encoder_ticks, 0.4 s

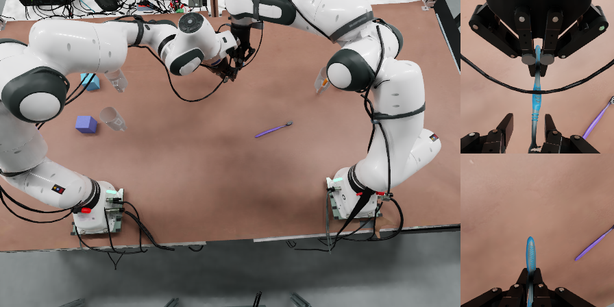R joints 29 41 9 -71 12 93 64, 485 -84 200, -42 4 -91, -46 -87 18, 9. L joints -29 21 -25 -110 12 148 -35, 422 -34 221, 16 -29 -94, -46 -87 19, 42. Camera -206 -13 1103, 32 -1 -95, -6 -100 0
2377,2513,2146,1236,2182,3110,2777,9,1713,2286,1759,791,2181,3732,1654,42

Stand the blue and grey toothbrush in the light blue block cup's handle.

2377,2513,2146,1236,2182,3110,2777,0,1700,2312,1765,822,2193,3731,1645,42
